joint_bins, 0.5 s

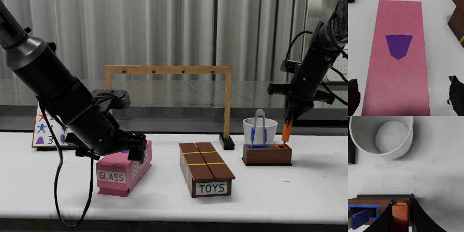R joints -8 125 -108 17 56 -15, 531 -324 119, 42 17 -89, 6 -98 -16, 12. L joints -43 101 -43 -74 -21 49, 343 73 79, 71 -17 -69, -21 -98 3, 88. Camera -271 -71 323, 97 5 -25, 5 -100 0

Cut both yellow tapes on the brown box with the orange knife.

128 129 134 129 120 125 0 128 128 128 129 127 126 225
